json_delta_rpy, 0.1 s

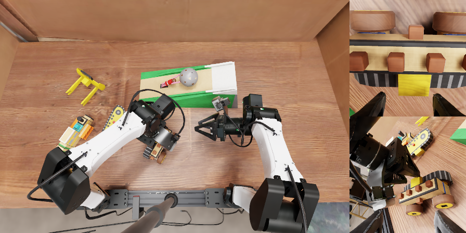R 241 -121 194, 11 92 -37, 61 -36 -71, 43. L 232 47 96, -1 -1 -100, -87 50 1, 43. Camera 53 -33 850, 33 0 -95, -1 -100 0

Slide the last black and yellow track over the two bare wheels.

{"right": {"position": {"x": -2.0, "y": 0.8, "z": -4.5}, "rotation": {"roll": 0.0, "pitch": 1.0, "yaw": 0.3}, "grip": 0.51}, "left": {"position": {"x": 0.4, "y": 3.5, "z": 5.6}, "rotation": {"roll": -0.2, "pitch": -0.9, "yaw": 1.5}, "grip": 0.48}}
